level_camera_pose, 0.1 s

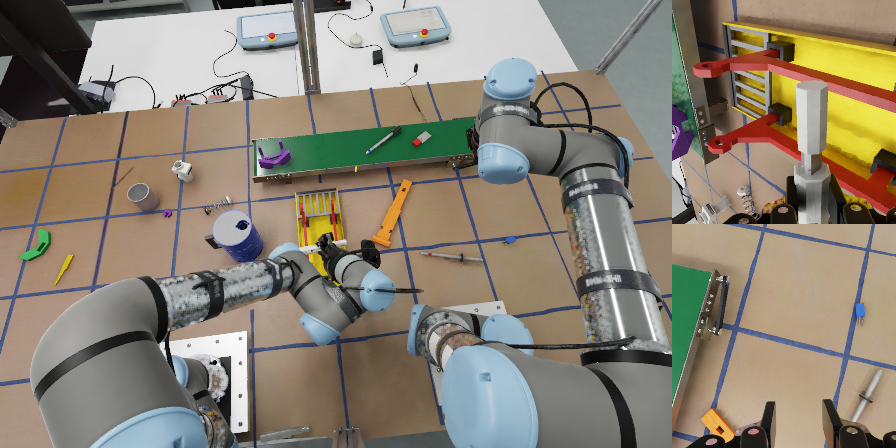R 349 714 486, 23 97 10, 37 1 -93, 35. L -60 886 336, -40 71 58, 15 68 -72, 23. Camera 1019, -2 91 42, 100 2 0
R587679371523597510537501407035 L485721334460571558515568428023

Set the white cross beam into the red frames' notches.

R587679371523597510536501407034 L493728319468569565508570429000
